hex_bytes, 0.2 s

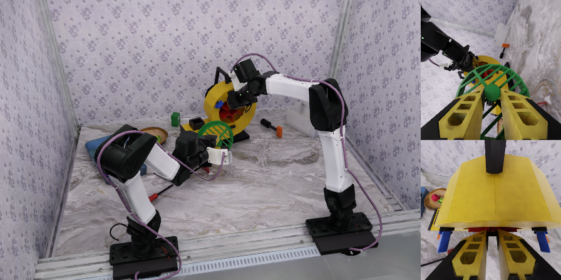R 90 729 1251, -31 69 66, 90 -2 44, 11. L 22 762 1038, 55 16 82, 10 96 -26, 22. Camera 941, 0 58 81, 100 0 0

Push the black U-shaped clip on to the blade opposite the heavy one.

8037FE804800800800FFF800800800800800800FFF
